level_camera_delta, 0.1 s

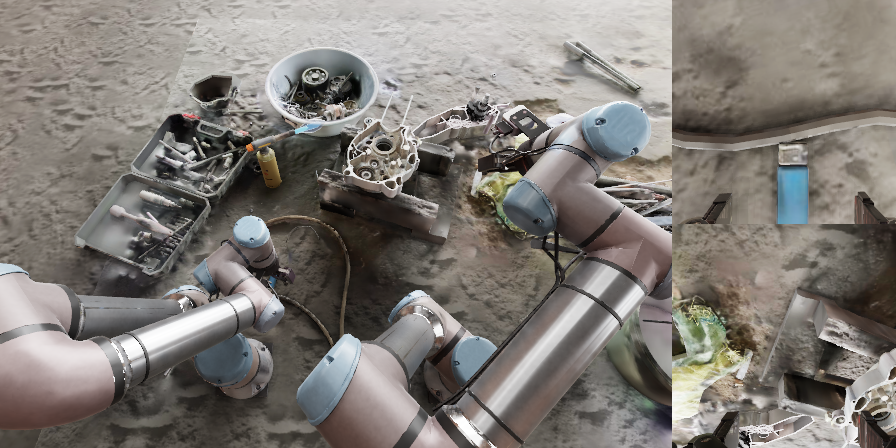R 356 609 473, -1 87 49, -100 -1 1, 88. L -207 1013 376, 0 100 0, -95 0 30, 88. Camera 1028, -1 87 49, 100 1 0

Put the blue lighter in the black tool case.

L500500500500500500460
